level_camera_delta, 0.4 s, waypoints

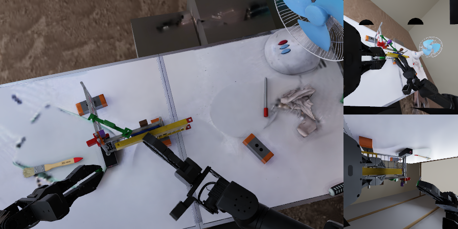R -67 1000 278, -77 -3 64, 2 -100 -3, 26. L -199 940 174, 60 53 60, 38 47 -80, 12. Camera 1112, 0 94 34, 100 0 0

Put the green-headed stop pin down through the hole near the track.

R500500500500500500474 L521493529513463465488
